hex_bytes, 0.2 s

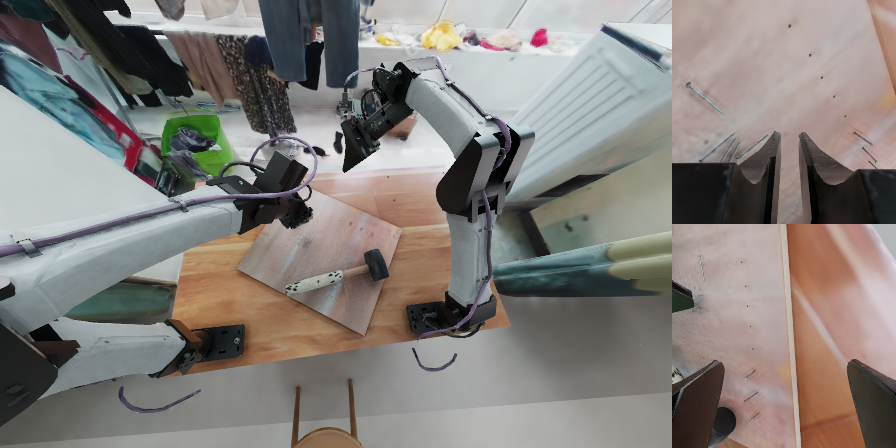R 66 440 378, -69 71 -14, 41 55 73, 87. L -57 494 228, 19 87 45, 79 -41 46, 12. Camera 565, 5 92 39, 100 -5 0

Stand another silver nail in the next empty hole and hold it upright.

80080080080080080000084B7AA81D90E78569FDCC
